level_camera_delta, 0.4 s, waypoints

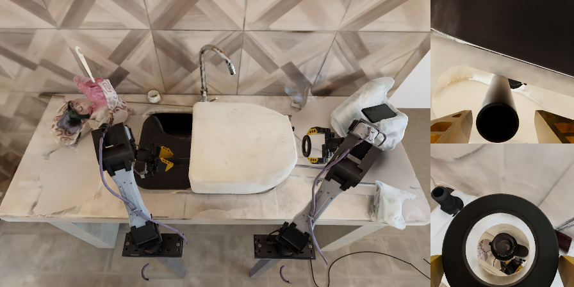R 387 896 558, -68 64 36, -1 48 -88, 90. L -185 925 508, 93 36 0, -11 30 95, 49. Camera 979, 0 84 54, 100 0 0

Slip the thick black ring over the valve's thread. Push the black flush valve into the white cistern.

R500499500501499500480 L498506494498500499463
